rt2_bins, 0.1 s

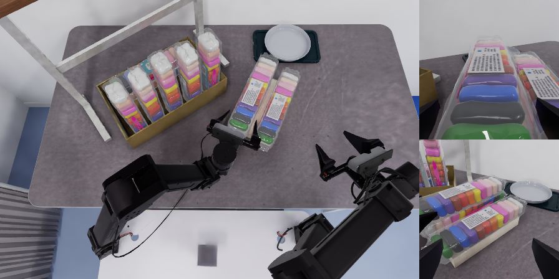R 231 -349 220, 89 37 -28, 39 -92 0, 87. L 355 -126 123, 89 -44 -11, -45 -89 -1, 88. Camera 10 -20 868, 35 0 -94, -4 -100 -1

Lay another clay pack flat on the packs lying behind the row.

0 128 128 128 128 128 128 1 132 127 124 127 128 128 0
